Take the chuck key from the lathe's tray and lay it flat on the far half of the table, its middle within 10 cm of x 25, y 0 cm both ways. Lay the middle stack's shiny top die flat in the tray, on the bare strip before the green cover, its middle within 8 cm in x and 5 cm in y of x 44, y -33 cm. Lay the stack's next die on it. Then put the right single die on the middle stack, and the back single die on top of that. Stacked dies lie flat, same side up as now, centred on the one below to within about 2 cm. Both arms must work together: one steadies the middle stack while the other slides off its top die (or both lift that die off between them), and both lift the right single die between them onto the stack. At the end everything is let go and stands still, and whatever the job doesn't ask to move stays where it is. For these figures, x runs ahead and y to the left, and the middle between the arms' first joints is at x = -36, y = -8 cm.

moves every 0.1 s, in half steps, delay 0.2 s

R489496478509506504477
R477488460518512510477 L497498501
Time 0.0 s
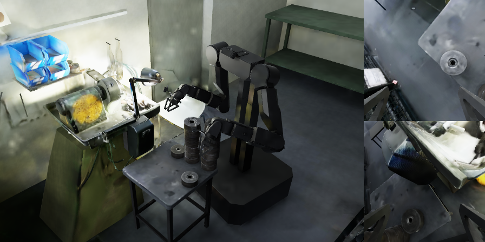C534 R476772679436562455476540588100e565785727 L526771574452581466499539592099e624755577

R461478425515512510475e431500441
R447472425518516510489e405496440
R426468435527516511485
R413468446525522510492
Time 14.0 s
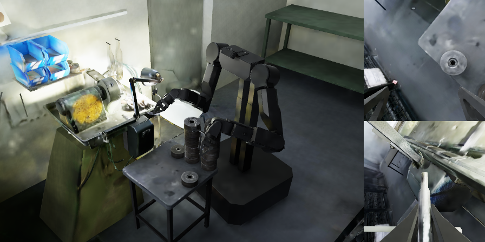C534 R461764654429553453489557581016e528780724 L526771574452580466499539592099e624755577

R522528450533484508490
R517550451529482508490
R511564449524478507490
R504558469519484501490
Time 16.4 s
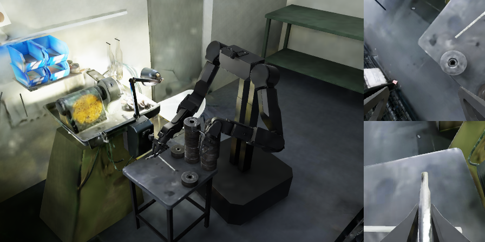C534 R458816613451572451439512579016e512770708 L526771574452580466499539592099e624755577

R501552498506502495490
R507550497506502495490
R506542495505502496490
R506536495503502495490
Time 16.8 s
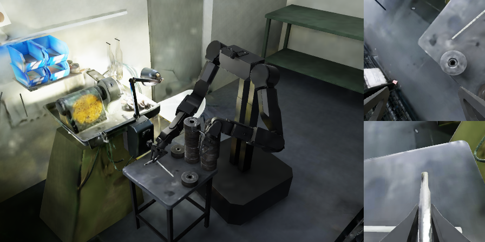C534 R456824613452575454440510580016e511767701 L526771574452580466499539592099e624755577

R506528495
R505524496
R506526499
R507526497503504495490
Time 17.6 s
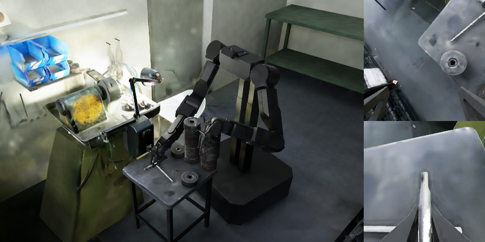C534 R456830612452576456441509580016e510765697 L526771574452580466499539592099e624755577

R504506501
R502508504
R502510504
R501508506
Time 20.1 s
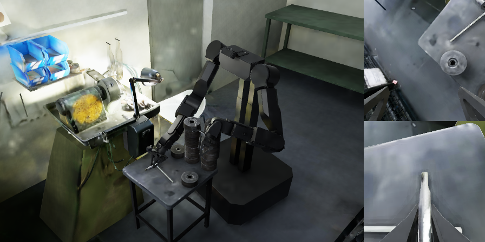C534 R457831611453577456442510581018e510765696 L524771577447580471504537593099e624754576

R513460509 L486540503508532498500
R521430512493494507500 L482534502508532503500
R524426533492490509500 L483532503508532503500
R539422553486484510500 L486534503507532500500
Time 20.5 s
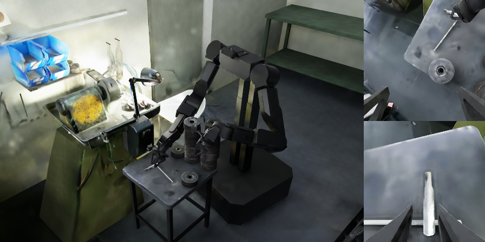C534 R460825612453577457442510581035e511767702 L519777581438578492528532591099e625751574

R549416563484480513500 L486532503509532501500
R563416567483476515500 L484530502510530500500
R569418569483476515500 L487532501510530500500
R571420570483476515510 L486528503510532500500
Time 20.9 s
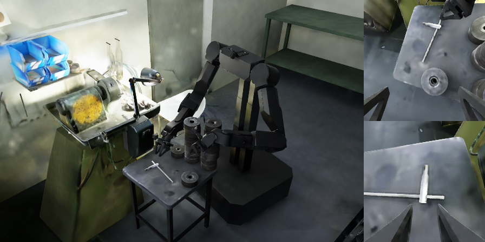C534 R469811626455570445431512572035e514773725 L515783586437575518554526580099e622747571

R572422571484474513510 L485528504508530498500
R573424574485476514514 L481524506510530500500
R575424575485476514510 L480520518513532499500
R580424571485476511517 L480518518514532497500
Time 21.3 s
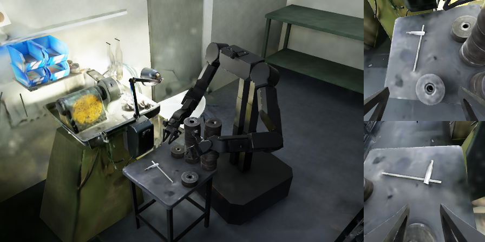C534 R480800638457562434421511561048e518773745 L514786588442573537570522568099e615744568

R577424572485478511513 L483512518514532497500
R584420562485476511540 L482508519512532496500
R585418556485476511536 L484504523513532495500
R589412529482476512522e525480559 L486496531515532496500e426454488
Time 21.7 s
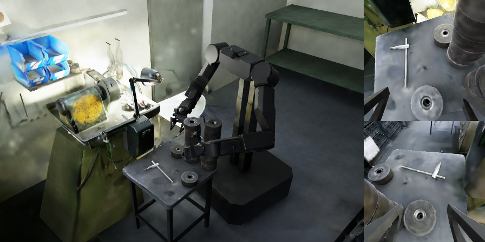C534 R495788652464553423412508547079e521769763 L512789593455568557586516548099e604741567

R592414507482476512500e525494531 L488494535513532495500e424442487
R581420480482480509500 L499494530508536491500
R574426466483482510500 L497488539512536489500
R563440461486484507500 L497480547512534489500
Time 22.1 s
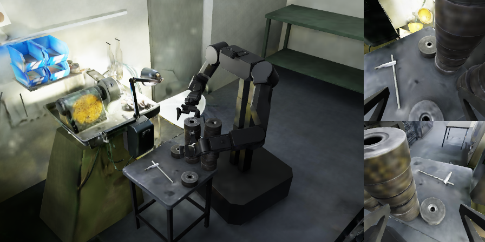C534 R511773654471541413405502533100e525767770 L511786602476560576597508524099e588731566

R549446463488486504500 L498476545511534488500
R526456472489492505500 L503474541511534488500e415424515
R523462477491494503500 L505474539511534488500e415424522
R518476488495494504500 L509480530505532489500
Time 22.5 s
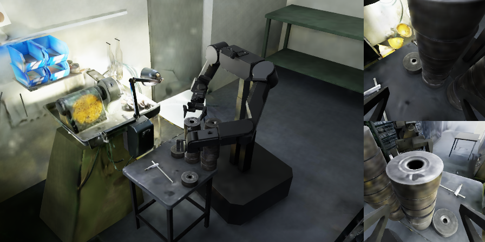C534 R518767648476536410404502527100e526770766 L511781611497551586600501503099e575722568

R511478495496496502500 L509486530507528490500
R504484501 L510492524506524492500
R507484500 L506492519502518494500
R507484500 L502492511502512497500e466464518
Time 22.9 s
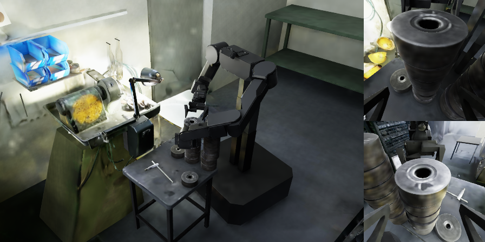C534 R519766646477535409403501525100e526771764 L514777618519543588598495482099e563712572

R507484500 L502494508501510498500e469466517
R504488501 L501500498494506498500
R503492499
hold
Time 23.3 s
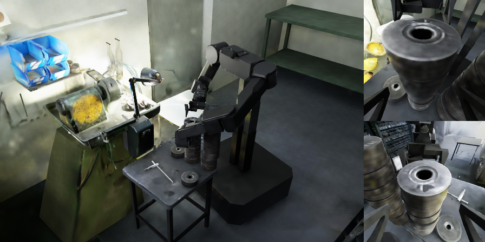C534 R520764646477534409403501525100e526771764 L515776619525542587597493475099e558707575

hold
hold
hold
R492506476 L500506517
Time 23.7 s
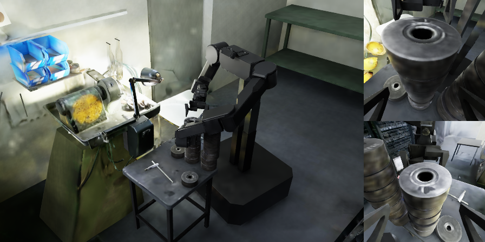C534 R520763646478533408403501524100e525772761 L515776619525543587597493476099e558708575

R485510451 L505512532
R481512436 L508506542
R480520440 L517506546506504499500
R484520453 L516502537506504499500e499502502
R485516461 L511498530e496494502
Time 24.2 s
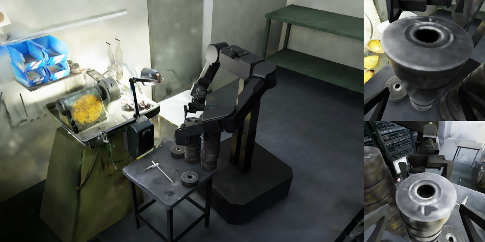C534 R517763635478532408403501524100e523774753 L515777626524542587597494476099e558709575

R491516474 L513506513
R494516484 L505496513
R496514492 L503498509500502500489
R496512495 L503498507500502500489
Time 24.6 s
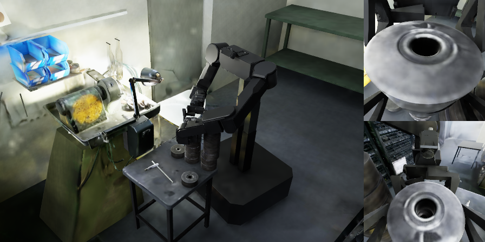C534 R516763631477532408403501524100e522775748 L516778628525542587597493476099e558709575

R498510496 L503498507500502500495
R498512496 L503498507
R498512496 L503498507
R498508499 L503498507
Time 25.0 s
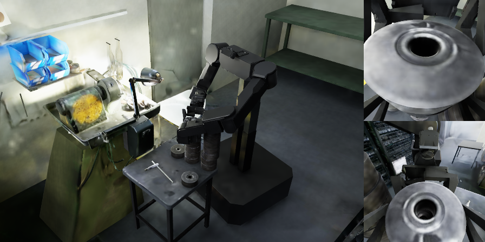C534 R516764631477532408403501524100e522775747 L517778628525543587597493476092e558709575

R500504500 L503498507503502499506
L503498507
L502500504
L502498504
L501498506
L501498506
L501498506
L501498506
